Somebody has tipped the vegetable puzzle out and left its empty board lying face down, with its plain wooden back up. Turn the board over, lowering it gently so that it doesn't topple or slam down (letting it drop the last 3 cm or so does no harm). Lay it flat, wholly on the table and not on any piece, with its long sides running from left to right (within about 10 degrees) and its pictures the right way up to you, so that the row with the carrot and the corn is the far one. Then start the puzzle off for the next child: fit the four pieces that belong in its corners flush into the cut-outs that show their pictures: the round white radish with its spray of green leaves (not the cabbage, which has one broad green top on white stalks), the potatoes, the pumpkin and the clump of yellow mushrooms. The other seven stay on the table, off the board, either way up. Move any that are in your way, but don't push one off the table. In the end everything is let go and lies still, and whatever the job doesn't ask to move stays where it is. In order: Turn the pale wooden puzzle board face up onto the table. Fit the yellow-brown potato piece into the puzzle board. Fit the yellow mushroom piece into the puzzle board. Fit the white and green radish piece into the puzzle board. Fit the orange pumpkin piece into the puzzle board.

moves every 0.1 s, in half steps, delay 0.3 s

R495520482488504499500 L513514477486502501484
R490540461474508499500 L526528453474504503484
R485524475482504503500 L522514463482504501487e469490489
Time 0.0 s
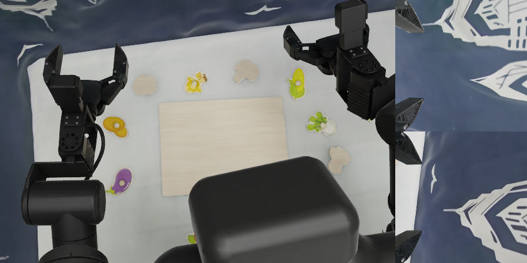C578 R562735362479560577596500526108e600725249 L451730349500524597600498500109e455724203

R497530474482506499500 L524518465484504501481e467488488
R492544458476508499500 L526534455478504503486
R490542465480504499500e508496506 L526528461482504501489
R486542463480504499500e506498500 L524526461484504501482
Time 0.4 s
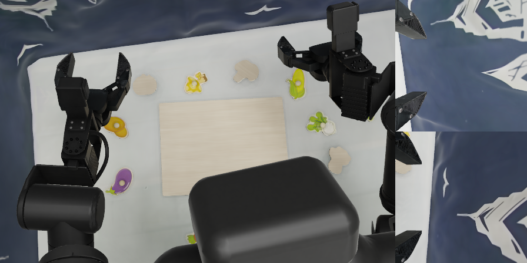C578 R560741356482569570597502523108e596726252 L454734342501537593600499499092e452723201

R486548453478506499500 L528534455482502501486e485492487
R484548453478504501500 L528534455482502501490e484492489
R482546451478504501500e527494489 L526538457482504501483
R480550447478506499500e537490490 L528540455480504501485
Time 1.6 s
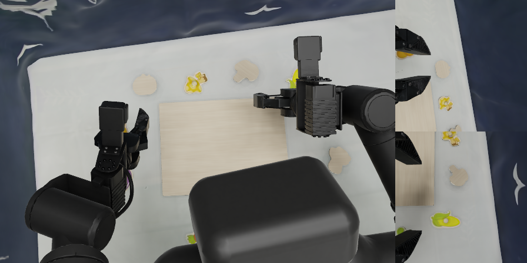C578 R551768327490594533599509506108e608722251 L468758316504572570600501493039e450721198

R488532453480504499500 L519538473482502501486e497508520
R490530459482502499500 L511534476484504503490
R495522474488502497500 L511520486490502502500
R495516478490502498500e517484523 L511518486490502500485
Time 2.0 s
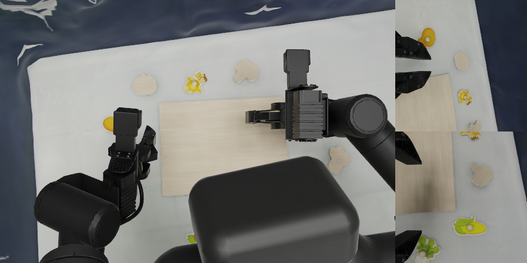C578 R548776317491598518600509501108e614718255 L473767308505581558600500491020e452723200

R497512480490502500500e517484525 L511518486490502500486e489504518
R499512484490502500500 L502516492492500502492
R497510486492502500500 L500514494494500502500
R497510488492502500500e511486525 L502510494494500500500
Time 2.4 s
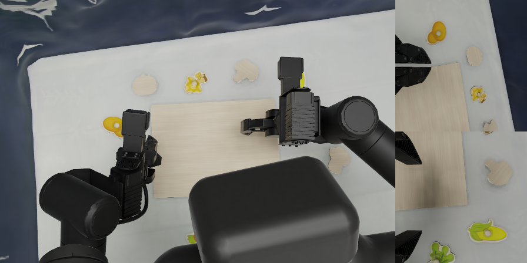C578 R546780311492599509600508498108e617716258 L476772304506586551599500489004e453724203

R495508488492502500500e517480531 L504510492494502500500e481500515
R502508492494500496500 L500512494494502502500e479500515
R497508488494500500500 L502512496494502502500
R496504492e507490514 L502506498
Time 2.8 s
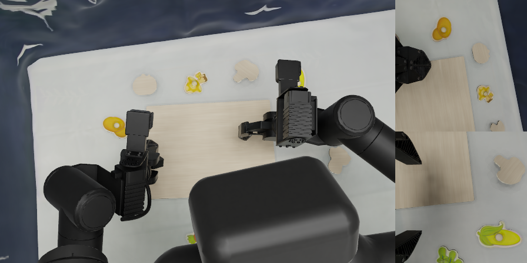C578 R545782307492600502600508495108e618714261 L477774302505588547599500489000e451724205

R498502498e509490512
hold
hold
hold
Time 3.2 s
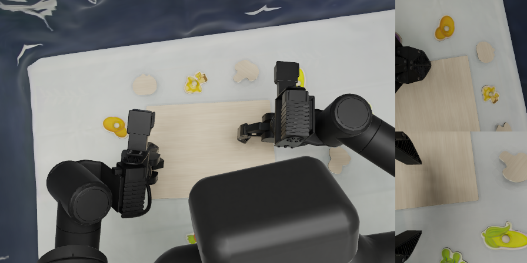C578 R545783306492600499600508495108e619712264 L477776301505590544599500488000e449724207

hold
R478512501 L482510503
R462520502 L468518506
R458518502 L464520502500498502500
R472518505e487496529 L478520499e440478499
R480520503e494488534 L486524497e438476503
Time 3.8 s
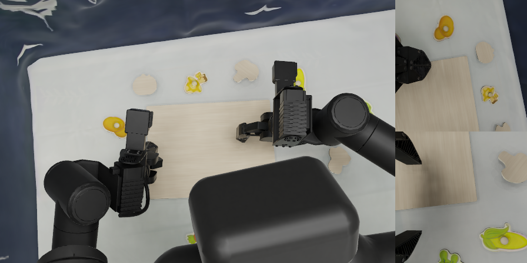C578 R543785306493600499600507495108e618712266 L475777302506590544599500488000e446723207

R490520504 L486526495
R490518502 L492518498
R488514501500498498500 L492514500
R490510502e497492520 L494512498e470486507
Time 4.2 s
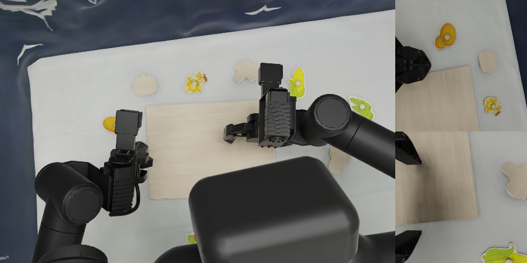C578 R537789307492600499600508495108e615713269 L470781302505590544599500489000e436720207

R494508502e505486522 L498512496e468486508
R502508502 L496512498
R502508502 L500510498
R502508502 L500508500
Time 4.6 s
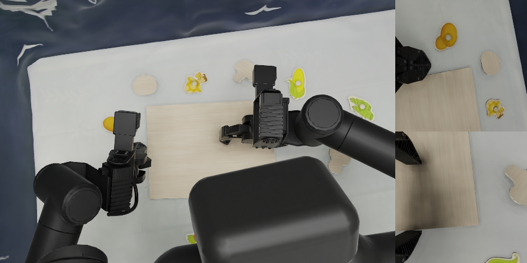C578 R535792307493600499600507496108e613713272 L469783302505590544599500489000e432718207

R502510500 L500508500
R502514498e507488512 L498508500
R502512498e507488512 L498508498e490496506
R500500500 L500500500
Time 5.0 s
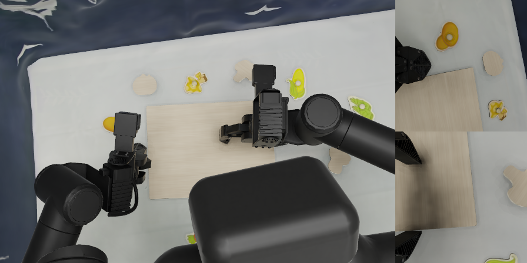C578 R535792307493600499600507496109e613712273 L469785302505590544599500489000e430717207

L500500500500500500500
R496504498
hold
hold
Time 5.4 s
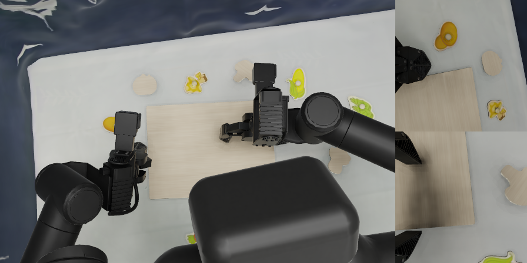C578 R536792308494600499600506496109e613711274 L469785303505589544599500489000e429716208

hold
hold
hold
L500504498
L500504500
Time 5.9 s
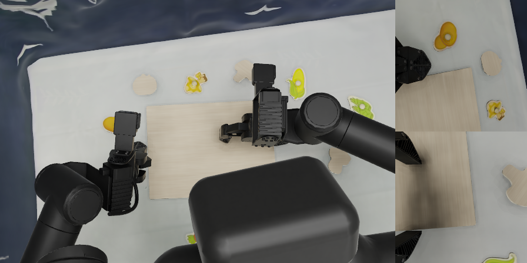C578 R535792308493600499600507496109e613712274 L469785303505589545599500489000e429716208

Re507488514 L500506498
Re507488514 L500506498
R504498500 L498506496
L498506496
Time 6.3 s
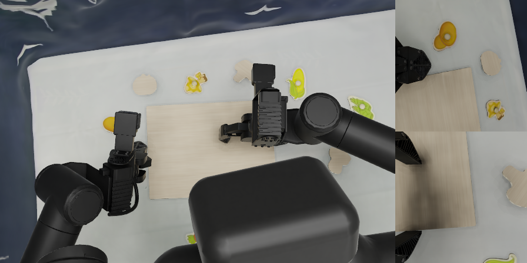C578 R535792308493600499600507496109e613712274 L470785303505589545599500489000e429716208

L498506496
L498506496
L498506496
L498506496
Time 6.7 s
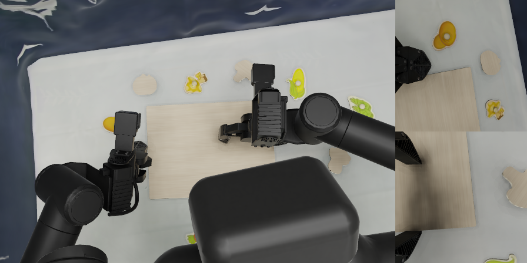C578 R535792308493600499600507496109e614711275 L470785303506589545599499489000e429716208

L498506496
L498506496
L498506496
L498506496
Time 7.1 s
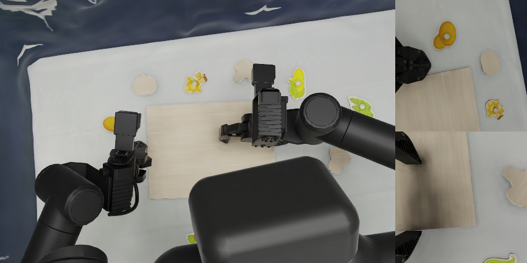C578 R535792307493600499600507496109e614710275 L470785303506589545599499489000e429716208

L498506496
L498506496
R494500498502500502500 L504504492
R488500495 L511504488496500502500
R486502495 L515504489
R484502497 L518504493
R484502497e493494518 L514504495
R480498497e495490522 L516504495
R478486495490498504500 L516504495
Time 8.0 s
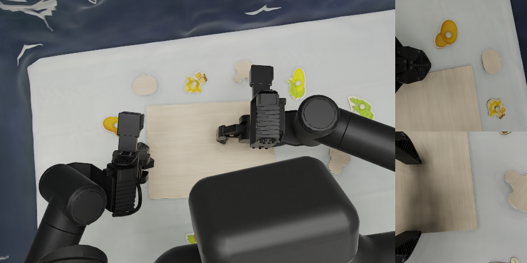C578 R534792307493600500600507496109e613711276 L471785303504589545599501489000e430717208

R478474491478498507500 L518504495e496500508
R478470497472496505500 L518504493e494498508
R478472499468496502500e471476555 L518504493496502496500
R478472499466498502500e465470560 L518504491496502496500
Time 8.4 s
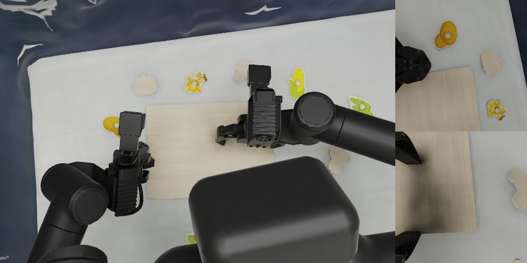C578 R533791306494600494600505495109e612709280 L470785303502589545599503490000e431717208

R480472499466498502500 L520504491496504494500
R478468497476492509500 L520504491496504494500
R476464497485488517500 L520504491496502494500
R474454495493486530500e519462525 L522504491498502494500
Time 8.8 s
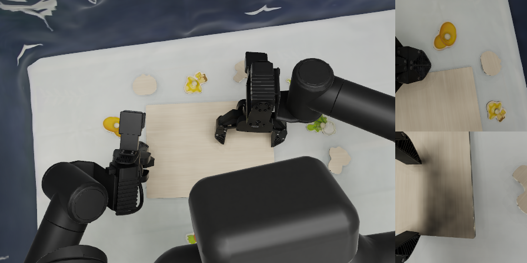C578 R533787304495595469600503495109e608705288 L470784303501589545599503490000e430717209

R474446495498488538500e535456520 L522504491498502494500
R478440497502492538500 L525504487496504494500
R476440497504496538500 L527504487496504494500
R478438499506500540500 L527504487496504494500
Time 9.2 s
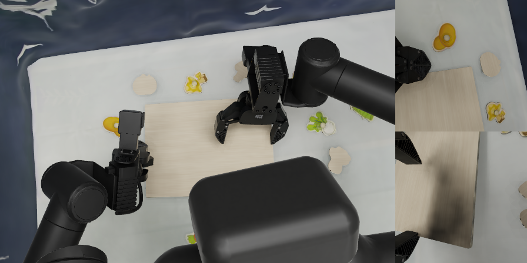C578 R531780303486590459599516502109e608700292 L469784304501589545599504491000e430717209

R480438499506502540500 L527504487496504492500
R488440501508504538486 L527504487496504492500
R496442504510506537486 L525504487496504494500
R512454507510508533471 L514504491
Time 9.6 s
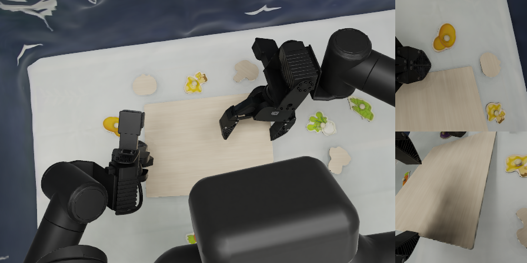C578 R529769303464585462591541506109e618695290 L469784304501589545599504490000e430717209

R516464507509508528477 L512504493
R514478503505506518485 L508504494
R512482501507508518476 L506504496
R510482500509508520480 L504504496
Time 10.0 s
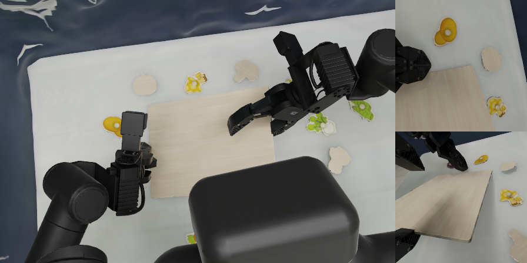C578 R528758304441575470577563505088e629690283 L472785303504590544599501489000e430717209

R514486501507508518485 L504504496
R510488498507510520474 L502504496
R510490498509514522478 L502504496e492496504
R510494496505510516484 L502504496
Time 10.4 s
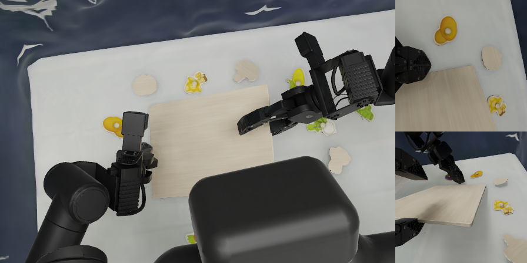C578 R530753305429567477567574505063e636686276 L472785303504590544599501489000e430717209

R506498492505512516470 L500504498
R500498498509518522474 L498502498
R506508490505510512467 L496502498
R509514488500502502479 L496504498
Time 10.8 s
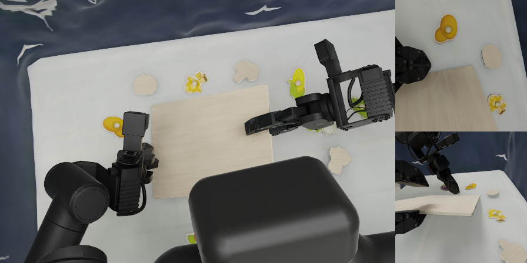C578 R531750306417554490554584504034e642682269 L473785302505590544599500488000e429717209

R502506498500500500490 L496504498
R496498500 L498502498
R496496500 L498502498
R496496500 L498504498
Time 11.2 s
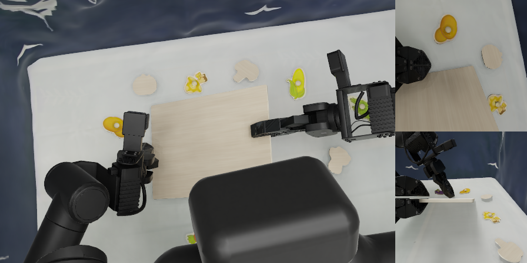C578 R532752305414550495550586504006e645679265 L473785302505590544599500488000e429717209

R496498500 L498504498
R496498500 L498502498
R496498500 L498502498
R496496500 L498504498
L498504498
L498502498
L498502498
L498504498
L498504498
L494490498
L492478498
R500488498512494509496 L476460501
R502478498521488513496 L462450504
R504474494525486513496 L442462503498498502514
R506478494527486513496 L428476505492498504506e445466519
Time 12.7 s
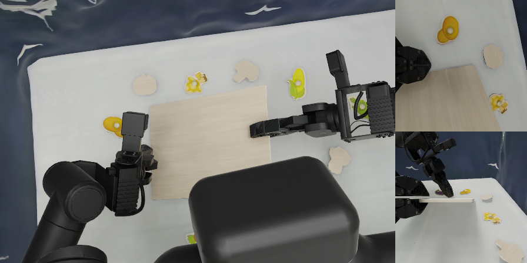C578 R532751305413549495549587506006e645679265 L472782301505590542599500488000e428716210

R508486494522488509496 L415480510490498506507e434458533
R508490494518492507496 L411478518492498506500
R506488496518492507496 L413478518490498506500
R508498496510494502496 L443484515494498506500e453458528
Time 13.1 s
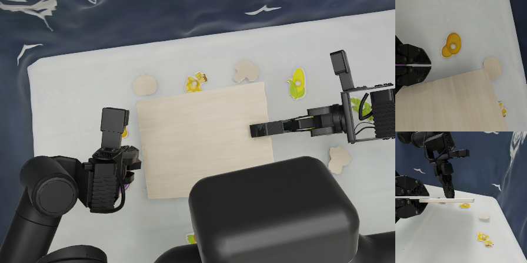C578 R531745304408540494537589526006e646676264 L463777299507593537599498487006e421712211

R508496498510494504496 L444486531494498506508e452456548
R508492500516492507496 L440488533486500503507
R508490498518492507496 L424482548484498507505
R506496498510496502496 L450484538492498506500
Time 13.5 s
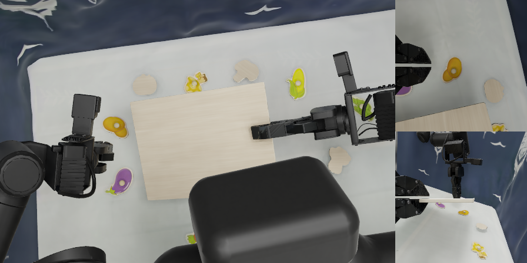C578 R531743303407535492530588537006e647674263 L450774301505595530599499488009e412704218

R506494496514494505496 L458488544488500505508e479462571
R508484496524488509496 L458492548478500505508e485458605
R508482494526486511496 L456486546476498509513
R506482494525486513496 L483488525476500507510
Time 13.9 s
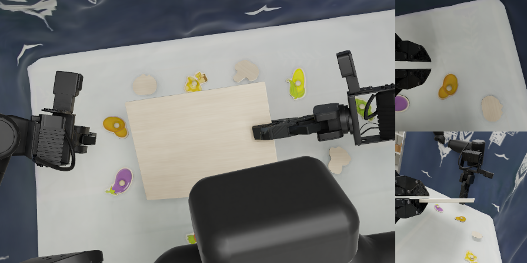C578 R531740303405530491523585548006e648673263 L441773306504598518599499487015e407699232

R506492496555482513496 L493494514486500503507
R508506500584480510496 L491494514e489470522
R506508492590478510496 L494496508e482466507
R506510494590478510496 L488492507
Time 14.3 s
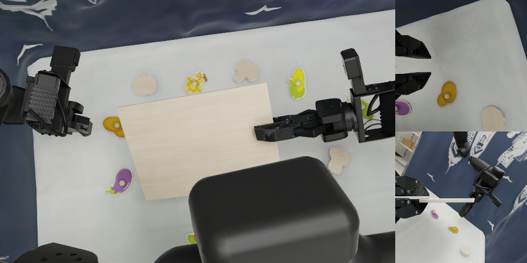C578 R531735302404523487508572569006e648673262 L437772310501600500599499487028e406693249

R504508498590478512496e489548479 L492494508
R504508502590480512496e485556479 L494494508
R504506504589482514496
R504506506589480514496 Le490478504
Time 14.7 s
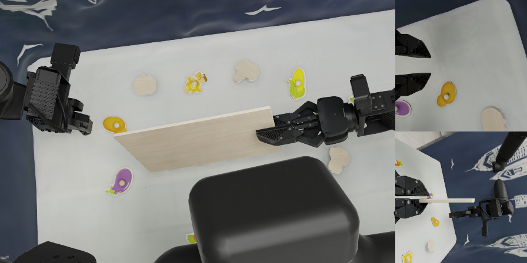C578 R532735301404524486488512599006e648676259 L436772311501600499599499487030e405689251

R504504508592480512496 Le488476505
R503500512594480512496 L494498504
R504516510568486511496
R502534510540494508496
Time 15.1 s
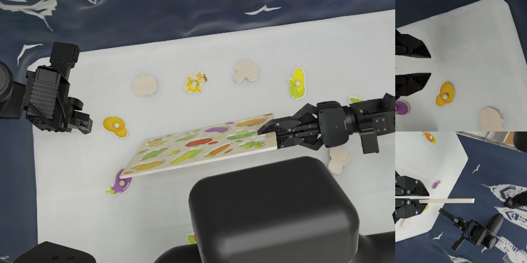C578 R532736300404524485474447581006e643688257 L436772311501600500599499488030e404688251

R502546506532494505496
R502546504534494506496 Le492480504
R502546506534494508496 Le492480504
R502542504534494508496 L496498500
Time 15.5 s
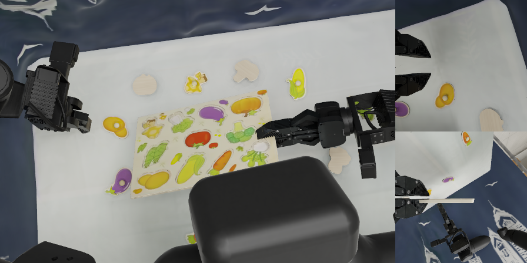C578 R532741300404525486471416546006e637698256 L436772312500600500599500487030e404687252

R502522506520498505496
R502516508516500505496
R504528500520496503496e502498502
R500526498520496505496e512488505
